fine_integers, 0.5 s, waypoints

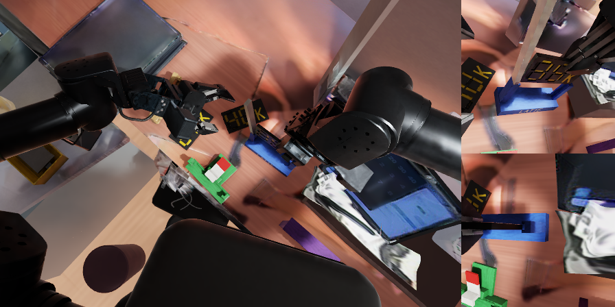R 346 -34 141, 8 22 -97, -94 35 1, 7. L 384 121 115, 21 -76 -62, -80 24 -56, 77. Camera 154 28 853, 19 6 -98, 31 -95 0
34647,-3416,14077,-16815,24153,2090,715,38369,12075,11472,13222,-22811,12419,7740

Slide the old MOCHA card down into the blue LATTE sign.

34604,-3486,12925,-16845,24182,2081,0,38375,12079,11472,13246,-22795,12423,7835
